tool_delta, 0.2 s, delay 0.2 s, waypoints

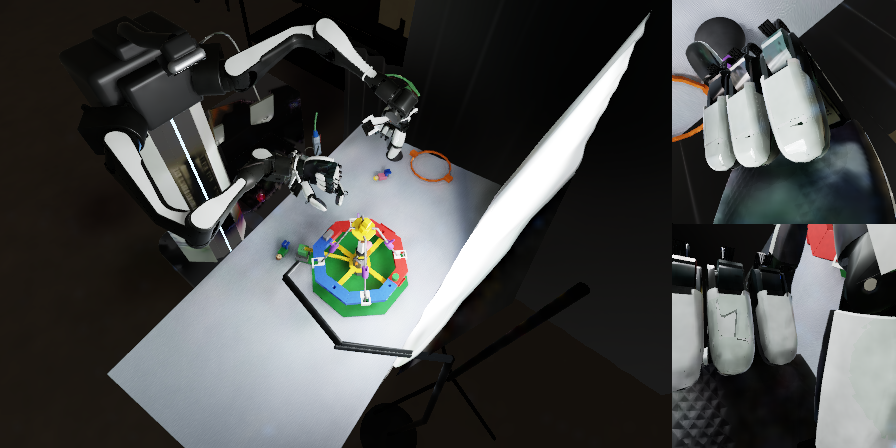R -13 822 592, 33 57 -75, -93 6 -37, 26, tips 39 94 67, 40 43 72, 23 74 8, 39 72 -5, 53 72 -17. L 188 912 887, 25 87 -41, 5 42 91, 55, tips 28 -113 74, 30 -32 77, 20 -74 9, 32 -73 -5, 47 -73 -20. Camera 1024, 0 84 54, 100 0 0

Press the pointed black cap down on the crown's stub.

R500500500501500500506t500500500i500500500 L496533490489502506508t500500500i500500500r500500500
